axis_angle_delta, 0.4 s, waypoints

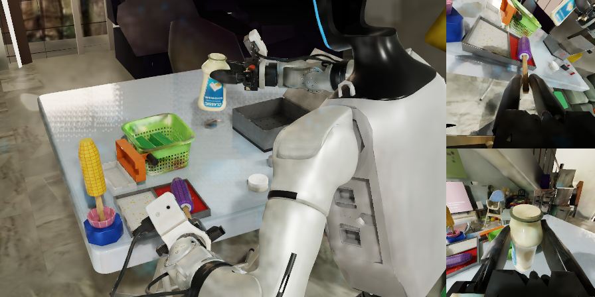R 430 -166 184, 83 56 -3, 56 -83 0, 44. L 239 109 33, 65 -68 -34, -47 -71 52, 9. Camera -261 594 571, 58 -66 -48, -75 -66 0

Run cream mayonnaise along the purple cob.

right position: 0.0 -0.1 0.0; rotation: -0.28 0.34 0.90 0.7; gripper: 0.0
left position: -0.1 -0.2 0.1; rotation: 0.83 -0.56 -0.03 21.3; gripper: 0.0
